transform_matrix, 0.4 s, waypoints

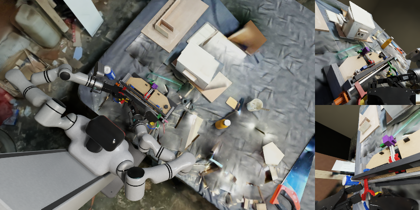R 266 59 103, 41 69 -60, -1 -65 -76, 0. L 266 115 159, 34 -75 -57, -54 -65 54, 41. Camera 179 -200 1321, 14 11 -98, 63 -78 0
right matrix: 0.911 -0.008 0.412 0.266 -0.317 -0.651 0.689 0.059 0.263 -0.759 -0.596 0.103; gripper: 0.000
left matrix: 0.774 -0.536 0.338 0.266 -0.124 -0.651 -0.749 0.115 0.621 0.537 -0.570 0.159; gripper: 0.041

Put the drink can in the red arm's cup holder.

right matrix: 0.911 -0.010 0.412 0.266 -0.318 -0.652 0.688 0.059 0.262 -0.758 -0.597 0.103
left matrix: 0.643 -0.754 0.137 0.258 -0.556 -0.582 -0.593 0.196 0.527 0.305 -0.793 0.228; gripper: 0.064
